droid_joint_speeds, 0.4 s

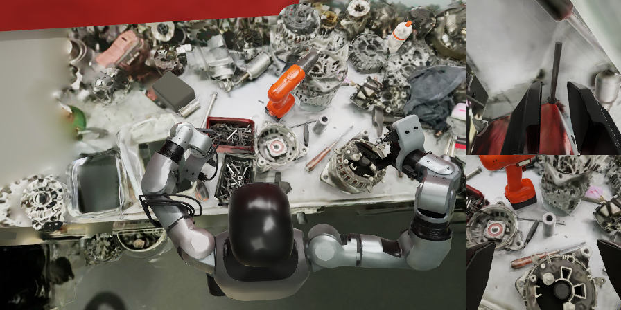R joints -131 -119 67 -4 65 81 59, 246 -274 285, 72 33 -61, 40 -92 -3, 82. L joints -90 52 -67 25 39 -88 -60, 285 142 24, 6 2 -100, 49 87 5, 20. Camera 1 59 958, 30 -1 -95, -3 -100 0

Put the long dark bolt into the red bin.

[0.00, 0.00, 0.00, 0.00, 0.00, 0.00, 0.00, 0.00, -0.07, 0.02, -0.14, -0.06, 0.22, 0.10, 0.31, 0.76]
